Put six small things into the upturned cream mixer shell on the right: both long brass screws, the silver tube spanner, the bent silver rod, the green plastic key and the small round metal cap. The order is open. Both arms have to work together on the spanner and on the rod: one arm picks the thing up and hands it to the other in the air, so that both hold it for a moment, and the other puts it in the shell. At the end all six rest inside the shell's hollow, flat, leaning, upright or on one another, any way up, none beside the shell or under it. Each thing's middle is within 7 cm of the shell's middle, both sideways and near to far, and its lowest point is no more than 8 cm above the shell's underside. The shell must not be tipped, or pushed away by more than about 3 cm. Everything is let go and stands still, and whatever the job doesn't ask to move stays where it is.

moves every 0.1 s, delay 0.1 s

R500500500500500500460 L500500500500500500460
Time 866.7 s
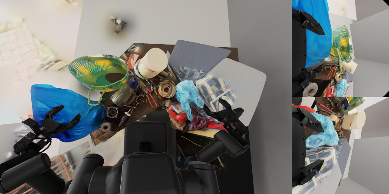C581 R613684274476557579595497531108e576678165 L395655259537558573590498456108e396651146

R500500500500500500460 L500500500500500500460
R500500500500500500460 L500500500500500500460
R500500500500500500460 L500500500500500500460
R500500500500500500460 L500500500500500500460
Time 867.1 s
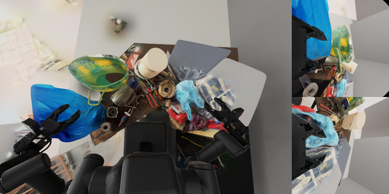C581 R613684274476557579595497531055e576678165 L395655259537558573590498456057e396651146

R500500500500500500460 L500500500500500500460
R500500500500500500471 L500500500500500500471
R500500500500500500485 L500500500500500500485
R500500500500500500494 L500500500500500500494
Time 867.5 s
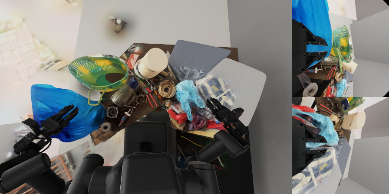C581 R613684274476557579595497531022e576678165 L395655259537558573590498456023e396651146

hold
hold
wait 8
R498501502e500500501
R491502506500498501500e500501504
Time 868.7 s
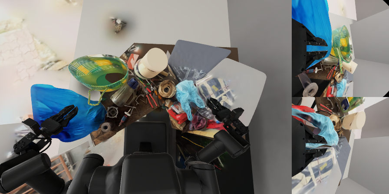C581 R613684274476557579595497531020e575678166 L395655259537558573590498456021e396651146

R481504513500496503500e499502508
R471506520499494505500e499503513
R461507526499492506500e499503518
R451507530499490506500e498503521
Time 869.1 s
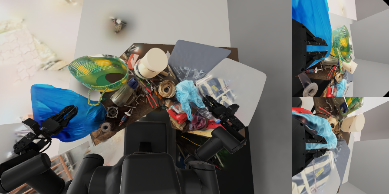C581 R600687283465556575592504540020e575679172 L395655259537558573590498456021e396651146

R442507532499489506500e497503523
R433506534498487506500e497503526
R426505533498485505500e497502530
R419504530497484504500e496501531
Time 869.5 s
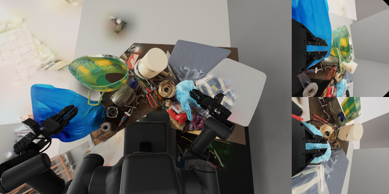C581 R573690296448554566582513555020e574680182 L395655259537558573590498456021e396651146

R414504525496483503500e495500532
R410504519496482501500e494498533
R409504512496481499500e494497533
R410505505496481498500e494495533
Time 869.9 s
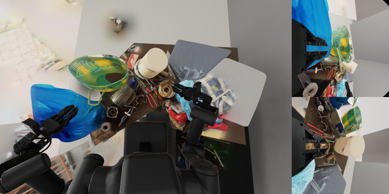C581 R538692302433557547566518573020e572679195 L395655259537558573590498456021e396651146

R414508498496481495500e494494533
R419511491496481493500e494492533
R426514485496481491500e494491532
R435518480496482488500e494490531
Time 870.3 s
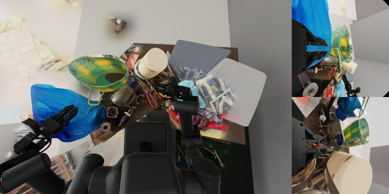C581 R510696299429565528550517585020e569677205 L395655259537558573590498456021e396651146

R444521476497483486500e495489529
R453524474498484485500e495488527
R466527474498486484500e496488525
R476529475499487484500e497488523
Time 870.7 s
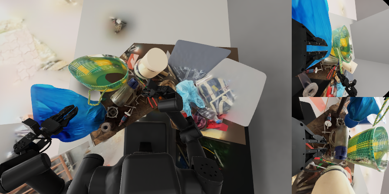C581 R491706289440579511534513593020e567673216 L395655259537558573590498456021e396651146

R485529478500488484500e498488520
R494529481501490483500e498489518
R501527484502492484500e498489517
R505525486502492485500e500490514
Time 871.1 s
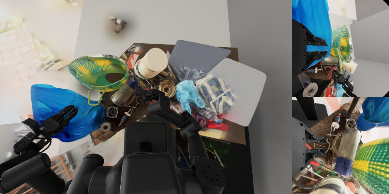C581 R487717281458590504522506597020e566668223 L395655259537558573590498456021e396651146

R509522490502494486500e500491512
R511519493501495488500e500492510
R510515495501496491500e501494508
R509511497501498493500e501495506
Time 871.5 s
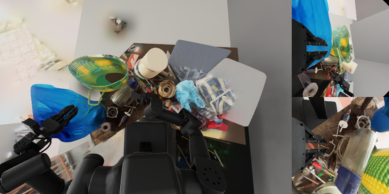C581 R490725277473596503516501599020e566665228 L395655259537558573590498456021e396651146

R506506499501499496500e501497503
R503502501e501499501
R502501501
hold
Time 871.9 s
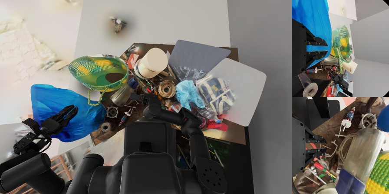C581 R491726277476597503515500599020e566665228 L395655259537558573590498456021e396651146

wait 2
R501506500
R500511500
R500514499
R499512498
R498510498
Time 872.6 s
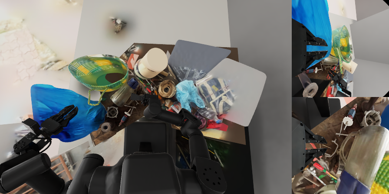C581 R492731277476597504515499599020e566666227 L395655259537558573590498456021e396651146

R498508498
R498507498
R499507499
R498507499e496507492
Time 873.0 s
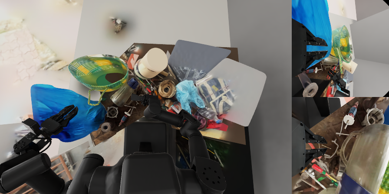C581 R492734277476597504515500599020e565668225 L395655259537558573590498456021e396651146

R498506499e495507492
R497507496
R499505498
R499505499
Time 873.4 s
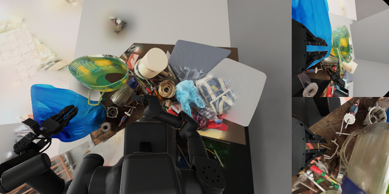C581 R492736277476597504515500599020e564669222 L395655259537558573590498456021e396651146

R499505499
R498505499
R498504499
R498504499
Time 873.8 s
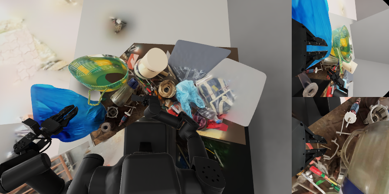C581 R492738277476597504515500599020e564670222 L395655259537558573590498456021e396651146

R498504499
R498504499
R498504499
R498505499
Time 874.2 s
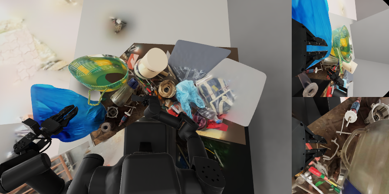C581 R492740277476597504515500599020e564671221 L395655259537558573590498456021e396651146

R498503499
R499502498
R500502498
R500502498
R499502498
R499502498
R500502498
R500502498
R500501498
R500501498
R500501498
R500501498
R500501498
R500501498
R500502498
R500503498
R500503498
R500503498
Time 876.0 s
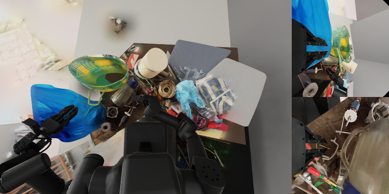C581 R492740277476597504515499599020e563671221 L395655259537558573590498456021e396651146

R500503498
R500503498
R501503498
R501503497
R501503497
R501503497
R501503497
R501503498
R501503498
R501503497
R501503497
R501502497499499500480
R501501497499499500480
R502502499500500499486
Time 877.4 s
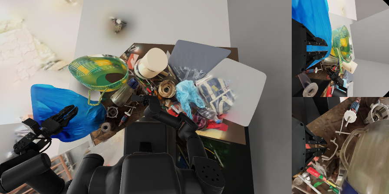C581 R491740277475597504514500599002e563671221 L395655259537558573590498456021e396651146

R502502499
R502496499
R502490499
R501484500
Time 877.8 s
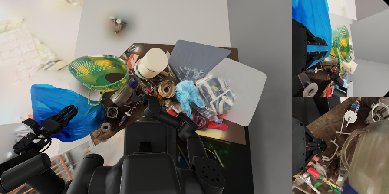C581 R492739276476597503514500599002e564670221 L395655259537558573590498456021e396651146

R500482503
R500487502
R500493502
R500497501
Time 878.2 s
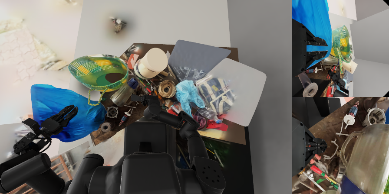C581 R492735276476597503514500599002e564669223 L395655259537558573590498456021e396651146

R500498501
R500498501
R500498501
hold
hold
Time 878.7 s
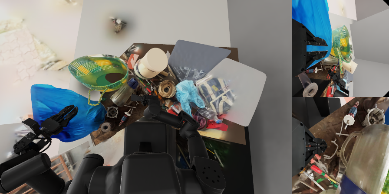C581 R492734277476597504514500599002e565668224 L395655259537558573590498456021e396651146

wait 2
R502498503500499500499e502497503
R510492510501496498499e510490511
R522482520502493496499e520479521
R535473529503490494499e530468529
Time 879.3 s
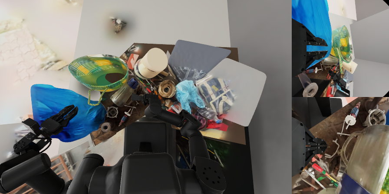C581 R496732279478598502509500600002e570664228 L395655259537558573590498456021e396651146

R546465535504489492499e537457531
R555458536504490490499e540449530
R560452533502491490499e540443525
R561450528501493490499e539442517
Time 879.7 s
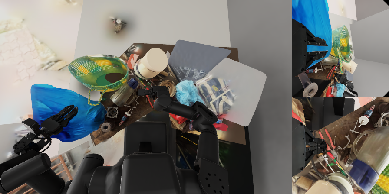C581 R516717290490599501494498600002e583647237 L395655259537558573590498456021e396651146

R558451522501495492499e536445510
R550456515500497494499e530452503
R540464510500499495498e523463500
R523477506500499497498e513477499
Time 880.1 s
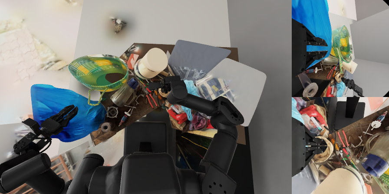C581 R537699296499600500489500599002e595629240 L395655259537558573590498456021e396651146

R508491502e505490500
R502498501
hold
hold
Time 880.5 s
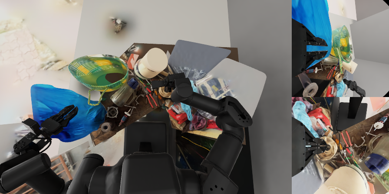C581 R538698296500600499488500599002e597627240 L395655259537558573590498456021e396651146

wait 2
R503518505e499508498
R512558511e496526494
R521593507e494540488
R520586496e495535488
R510545491e497518493
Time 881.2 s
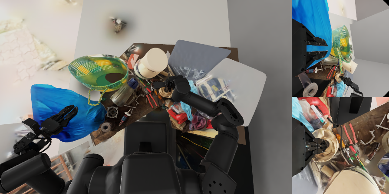C581 R545725300500600501488499599002e596634237 L395655259537558573590498456021e396651146

R500511496
R497500500
R498500501
R498500501
hold
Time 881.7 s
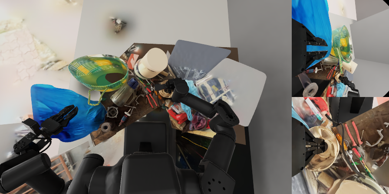C581 R545727299500600500488500599002e596637236 L395655259537558573590498456021e396651146

hold
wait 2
R500500500500500500523
R500500500500500500523
R500500500500500500519
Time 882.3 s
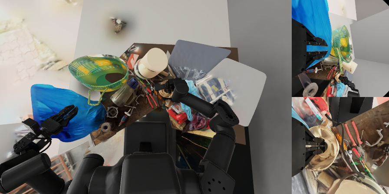C581 R545727299500600500488500599017e596637236 L395655259537558573590498456021e396651146

R500500500500500500508
hold
hold
hold
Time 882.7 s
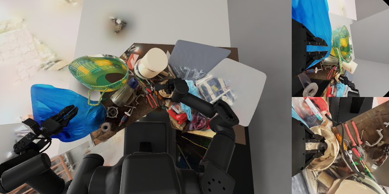C581 R545727299500600500488500599024e596637237 L395655259537558573590498456021e396651146

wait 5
R493481499e501493503
R478442493e502476510
R468411487e502461515
R474422487e502464512
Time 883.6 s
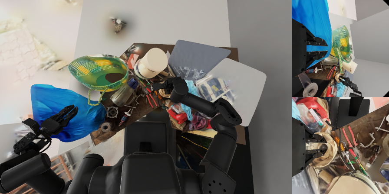C581 R538709296500600498489502599024e596632239 L395655259537558573590498456021e396651146

R490462493e502481505
R500491497
R503501498
R502500499
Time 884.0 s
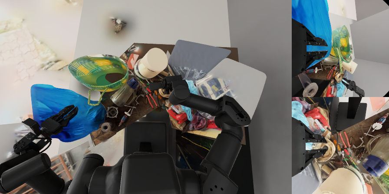C581 R535699294500600500488500599024e596625241 L395655259537558573590498456021e396651146

hold
R498504499500498500500e498501501
R487514497500492499500e493504503
R473528493500484500500e486509506
R459540486498476501500e481513508
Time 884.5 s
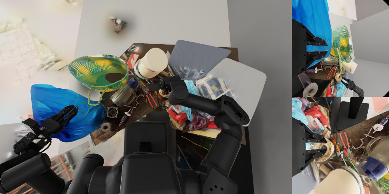C581 R527706293499600500472500596024e592627242 L395655259537558573590498456021e396651146

R453547477497472502500e477515508
R449549470497471503500e475516508
R450547463496472504500e475516506
R455541461495476505500e477515505
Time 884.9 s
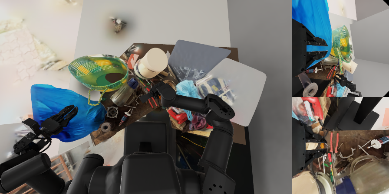C581 R509722283495600496440500580024e586632245 L395655259537558573590498456021e396651146

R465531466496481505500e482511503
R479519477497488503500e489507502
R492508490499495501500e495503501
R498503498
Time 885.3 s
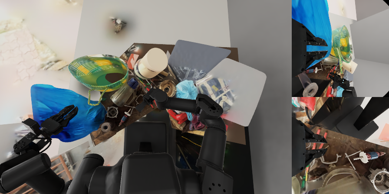C581 R500731273492599491426500567024e580635246 L395655259537558573590498456021e396651146

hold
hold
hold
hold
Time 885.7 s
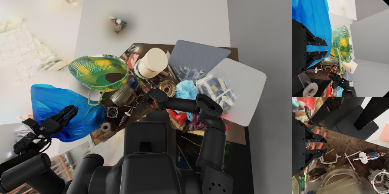C581 R500731273492599491426500567024e580635246 L395655259537558573590498456021e396651146

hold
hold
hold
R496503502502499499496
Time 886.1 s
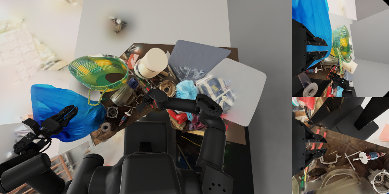C581 R500731273492599491426500567024e579636246 L395655259537558573590498456021e396651146

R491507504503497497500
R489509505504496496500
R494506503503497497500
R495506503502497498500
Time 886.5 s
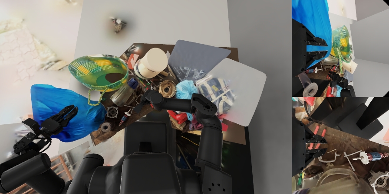C581 R496734274496600495423500563021e574637248 L395655259537558573590498456021e396651146

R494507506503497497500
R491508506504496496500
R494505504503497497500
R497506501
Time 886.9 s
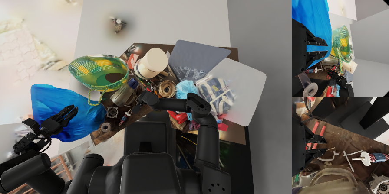C581 R493737276499600500420500559021e569637248 L395655259537558573590498456021e396651146

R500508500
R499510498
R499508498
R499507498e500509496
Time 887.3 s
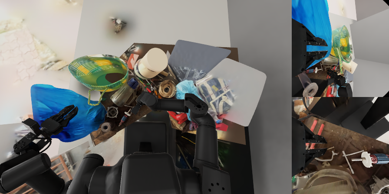C581 R492740275500600500419500559021e567639248 L395655259537558573590498456021e396651146

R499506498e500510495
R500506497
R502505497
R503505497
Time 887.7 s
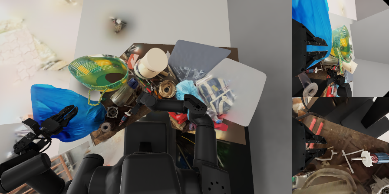C581 R491740276500600501420499559020e567641247 L395655259537558573590498456021e396651146

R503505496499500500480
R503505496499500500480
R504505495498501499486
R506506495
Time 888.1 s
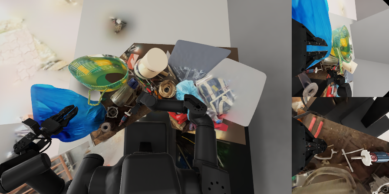C581 R490740276498600502419498559000e567641247 L395655259537558573590498456021e396651146

R506505495
R506505495
R507500497
R509495499
R510490502
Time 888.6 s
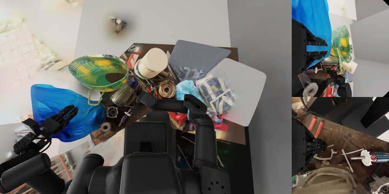C581 R492739275500600500420500560000e568640248 L395655259537558573590498456021e396651146

R507486507
R504488506
R502494504
R501498501
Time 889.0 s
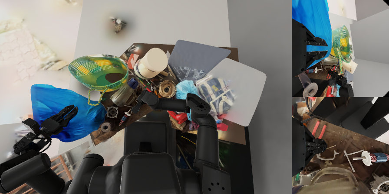C581 R493736277500600500420500560000e569638248 L395655259537558573590498456021e396651146

R501499501
R501499501
R502499501
R501499501
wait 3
R496503500500492500520
R492506499500485500520
R494505501501490500517
R496506499501497500507
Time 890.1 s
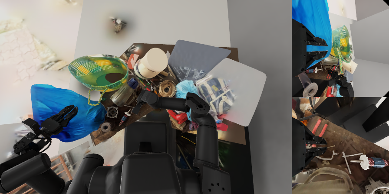C581 R492737277500600499413500549018e568638249 L395655259537558573590498456021e396651146

R497508496
R496510494
R497508495
R497507496
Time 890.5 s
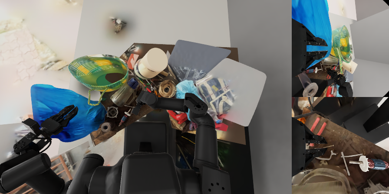C581 R491740275500600500413500549019e567639248 L395655259537558573590498456021e396651146

R498507496e498510495
R498506496e499510495
R499503496
R500502498
